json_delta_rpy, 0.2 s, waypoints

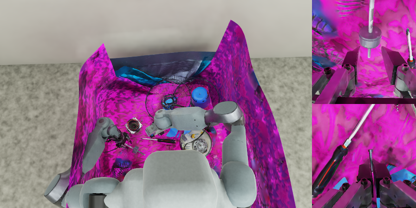R 354 35 66, 1 12 -99, 85 52 7, 4. L 266 196 96, -19 -32 -93, 86 -50 0, 29. Camera 36 47 1583, 31 -1 -95, -3 -100 0

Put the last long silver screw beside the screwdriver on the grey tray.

{"right": {"position": {"x": -17.6, "y": -18.1, "z": 21.2}, "rotation": {"roll": 0.8, "pitch": 1.5, "yaw": -8.4}, "grip": 0.00}, "left": {"position": {"x": 0.3, "y": 0.0, "z": 0.1}, "rotation": {"roll": 0.0, "pitch": 0.1, "yaw": 0.1}, "grip": 0.30}}
